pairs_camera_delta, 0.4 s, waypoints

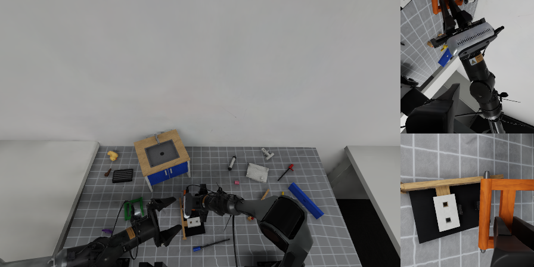R -17 294 892, -36 31 88, 1 -94 33, 14. L -83 260 677, 81 -27 52, -14 -95 -28, 99. Camera 965, 0 -63 -78

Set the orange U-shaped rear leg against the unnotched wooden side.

R: position x=+15 y=+23 z=+40 rotation rx=-1.7 ry=+3.4 rz=-12.6 grip=-14 | L: position x=+0 y=+0 z=+0 grip=+1
